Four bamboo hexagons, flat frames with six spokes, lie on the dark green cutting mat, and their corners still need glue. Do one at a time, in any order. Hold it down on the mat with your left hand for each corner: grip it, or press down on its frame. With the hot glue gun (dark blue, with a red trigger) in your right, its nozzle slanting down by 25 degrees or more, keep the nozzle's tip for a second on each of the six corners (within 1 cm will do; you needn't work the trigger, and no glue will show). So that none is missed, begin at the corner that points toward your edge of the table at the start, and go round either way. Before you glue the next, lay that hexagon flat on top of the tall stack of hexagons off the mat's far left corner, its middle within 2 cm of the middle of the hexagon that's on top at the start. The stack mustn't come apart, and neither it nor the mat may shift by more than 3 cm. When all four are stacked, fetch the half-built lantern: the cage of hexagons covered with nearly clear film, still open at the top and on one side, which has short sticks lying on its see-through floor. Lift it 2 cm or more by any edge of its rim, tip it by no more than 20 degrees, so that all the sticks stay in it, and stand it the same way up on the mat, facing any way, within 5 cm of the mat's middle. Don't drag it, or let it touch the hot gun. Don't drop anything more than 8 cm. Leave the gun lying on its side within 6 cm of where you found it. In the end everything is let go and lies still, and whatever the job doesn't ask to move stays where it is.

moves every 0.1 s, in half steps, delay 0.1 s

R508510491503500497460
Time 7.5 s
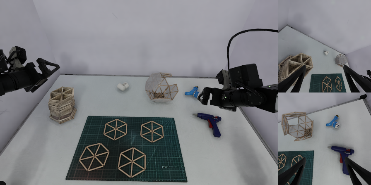C541 R573606368482572567597526498094 L411579376534533588576435495095

R514518483505502491460
R529534470510504485474
R539530465520506480500
R544522467528506477500
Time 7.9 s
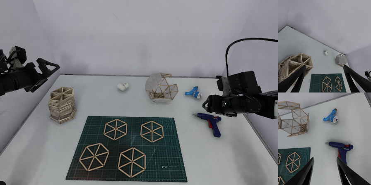C541 R576615362486575564598522496055 L411579376534533588576435495095

R548516473532504475500
R545510481532504475500
R540506487531504477500
R535498496530504478500
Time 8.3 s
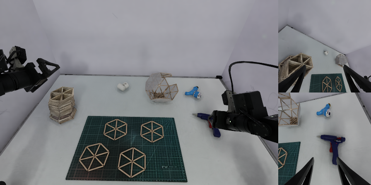C541 R582623354494572569599512496055 L411579376534533588576435495095

R524484505526504483500
R520482507523504486500
R518480507522504487500
R519488503520504489500
